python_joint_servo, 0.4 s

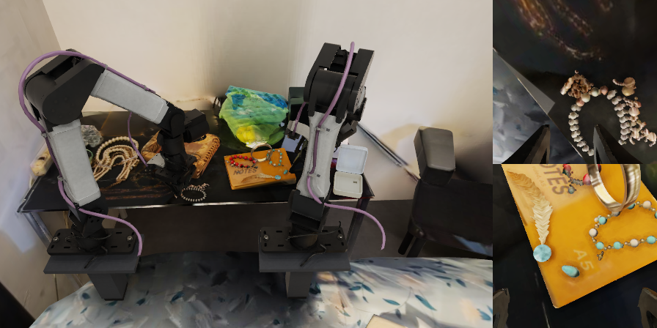R joints -27 98 51 -54 -39 -104, 255 -260 76, 16 62 -77, 96 -28 -2, 85. L joints -45 95 49 -45 0 -108, 179 68 39, -1 0 -100, 89 -45 -1, 28. Camera -490 -121 713, 75 1 -66, 0 -100 -1
right.servo_j([-0.471, 1.709, 0.896, -0.935, -0.678, -1.811])
right.gripper.move(0.085)
left.servo_j([-0.793, 1.658, 0.861, -0.781, 0.004, -1.890])
left.gripper.move(0.028)

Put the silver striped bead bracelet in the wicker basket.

right.gripper.move(0.086)
left.servo_j([-0.812, 1.662, 0.866, -0.764, -0.002, -1.927])
